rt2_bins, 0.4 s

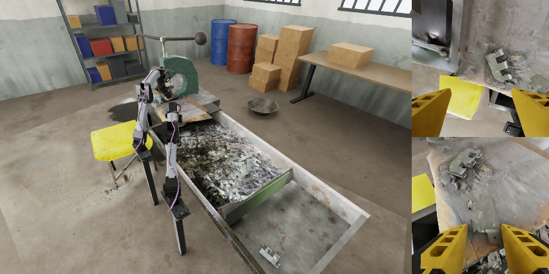R 326 347 200, 38 65 -66, 87 -49 2, 52. L 344 559 311, 17 15 -97, 22 -97 -11, 93. Camera -211 -860 1067, 44 65 -62, 83 -56 0

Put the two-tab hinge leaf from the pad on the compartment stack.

0 127 128 126 128 129 128 127 128 128 128 128 128 128 0
